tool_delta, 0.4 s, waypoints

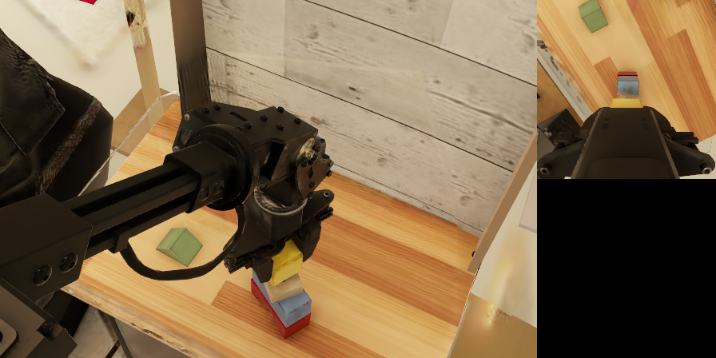R 10 528 280, -1 100 0, 84 0 55, 29. Camera 636, 0 83 56, 100 0 0

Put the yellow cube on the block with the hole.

R496500506501499499490
